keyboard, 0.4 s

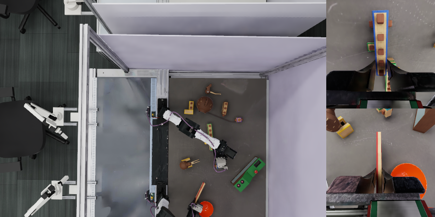R 185 1947 -604, 40 50 77, 90 -4 -44, 16. L 337 1952 -268, 3 87 -49, -100 -2 -9, 31. Camera 2009, -3 100 2, 100 3 0

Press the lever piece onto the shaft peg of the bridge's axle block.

R> d40 r26 w28 k1 q11 l2 x16 L> x31
